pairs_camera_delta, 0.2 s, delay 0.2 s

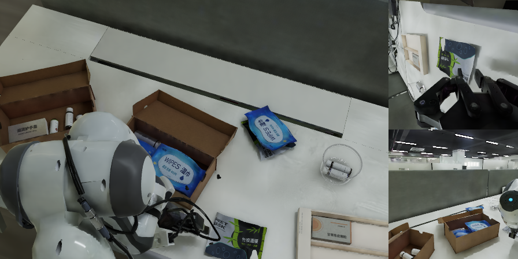R 19 279 1218, 72 43 54, -68 28 68, 26. Camera 1253, 0 -50 -86

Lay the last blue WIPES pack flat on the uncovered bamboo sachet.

position x=+2 y=+1 z=+1 rotation rx=+0.0 ry=+0.1 rz=+0.1 grip=+1
